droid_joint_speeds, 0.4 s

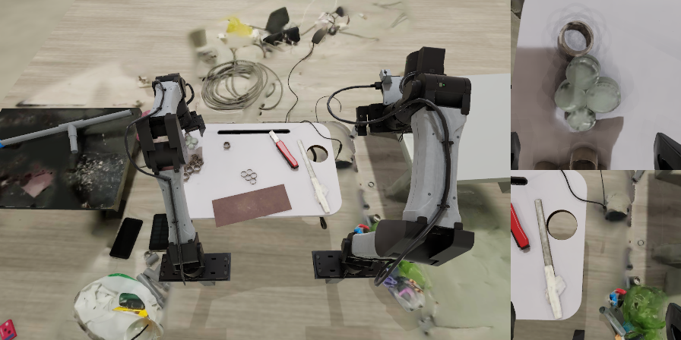R joints -12 77 98 -84 -6 -12, 278 -270 311, 47 0 -88, 2 -100 1, 98. L joints 7 137 122 -76 0 -13, 455 286 53, -3 -1 -100, 34 -94 0, 85. Camera -158 33 848, 50 1 -86, -2 -100 -2

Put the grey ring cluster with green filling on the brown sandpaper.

[0.00, 0.00, 0.00, 0.00, 0.00, 0.00, 0.00, 0.00, 0.07, 0.03, 0.03, 0.00, -0.02, 0.14]
